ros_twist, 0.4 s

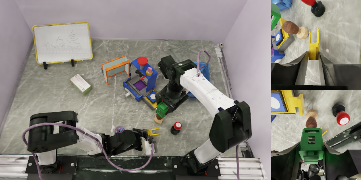R 221 -167 140, 2 -3 -100, -73 -68 1, 46. L 134 -94 44, 41 -82 -40, -82 -15 -55, 24. Camera -175 -14 938, 52 -3 -86, 1 -100 4

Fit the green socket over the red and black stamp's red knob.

right_twist: {linear: {x: -0.056, y: -0.089, z: -0.001}, angular: {x: 0.00, y: 0.02, z: -0.70}}
right_gripper: {position: 0.033}
left_twist: {linear: {x: 0.001, y: -0.001, z: 0.000}, angular: {x: 0.01, y: 0.00, z: 0.00}}
left_gripper: {position: 0.008}
